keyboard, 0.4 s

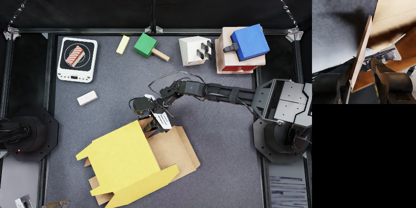R -52 793 21, -60 56 -58, 45 -37 -82, 23. L -261 659 -197, 63 71 32, -45 0 89, 0. Camera 857, 0 99 14, 100 0 0

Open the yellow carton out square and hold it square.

R> a5 f5 s3
